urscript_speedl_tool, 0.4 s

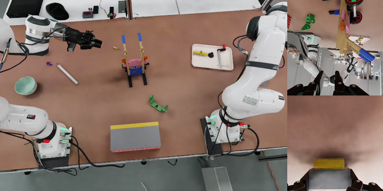R 834 1028 628, -11 69 -71, 99 0 -15, 71. L -259 720 654, 93 34 -11, 8 10 99, 25. Camera 1050, -1 91 42, 100 1 0

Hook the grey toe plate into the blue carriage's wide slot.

speedl(in_tool([-0.042, 0.000, -0.043, 0.00, 0.00, 0.00]), a=5) # right
rq_move(166) # right
speedl(in_tool([0.000, 0.000, 0.000, 0.00, 0.00, 0.00]), a=5) # left
rq_move(184) # left
